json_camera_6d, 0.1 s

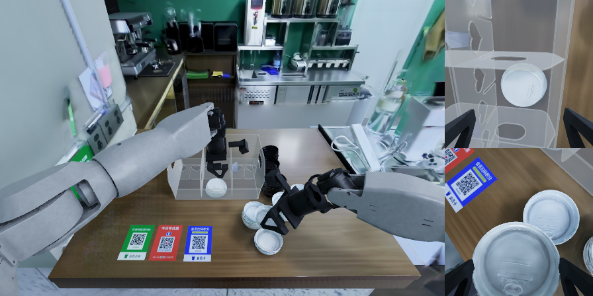R 137 189 611, -52 50 69, 62 -33 71, 80. L -9 65 779, 12 72 69, 0 69 -72, 85. Base. Camera 635, 0 -81 -58
{"right": {"position": [0.137, 0.189, 0.611], "rotation": [-0.584, -0.801, 0.133, 0.619, -0.334, 0.710], "gripper": 0.080}, "left": {"position": [-0.009, 0.065, 0.779], "rotation": [0.992, -0.092, -0.085, 0.003, 0.692, -0.722], "gripper": 0.085}, "base": [0.000, 0.000, 0.000]}

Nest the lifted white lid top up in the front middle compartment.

{"right": {"position": [0.125, 0.166, 0.602], "rotation": [-0.494, -0.862, 0.118, 0.593, -0.234, 0.770], "gripper": 0.075}, "left": {"position": [-0.016, 0.030, 0.753], "rotation": [0.963, -0.203, -0.177, 0.026, 0.724, -0.689], "gripper": 0.084}, "base": [0.000, 0.000, 0.000]}
